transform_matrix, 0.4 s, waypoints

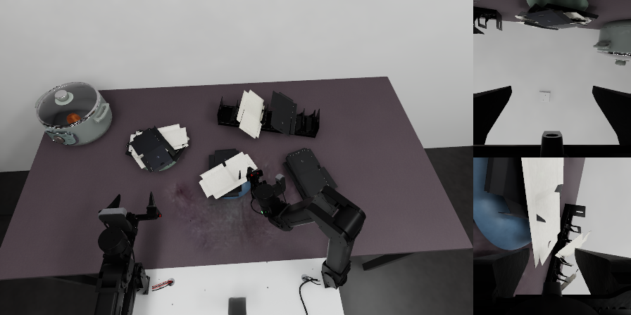R 366 -69 72, 90 28 -34, 30 20 93, 59. L 243 319 183, 99 0 -14, -1 100 -9, 106. Camera -97 -3 986, 51 -1 -86, -3 -100 -1
right matrix: -0.328 0.296 0.897 0.366 0.940 0.197 0.279 -0.069 -0.094 0.935 -0.343 0.072; gripper: 0.059
left matrix: -0.144 -0.008 0.990 0.243 -0.087 0.996 -0.004 0.319 -0.986 -0.087 -0.144 0.183; gripper: 0.106

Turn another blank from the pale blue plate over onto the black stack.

right matrix: -0.339 0.288 0.896 0.367 0.936 0.196 0.291 -0.067 -0.092 0.937 -0.336 0.069; gripper: 0.038
left matrix: -0.144 -0.009 0.990 0.243 -0.087 0.996 -0.004 0.319 -0.986 -0.087 -0.144 0.183
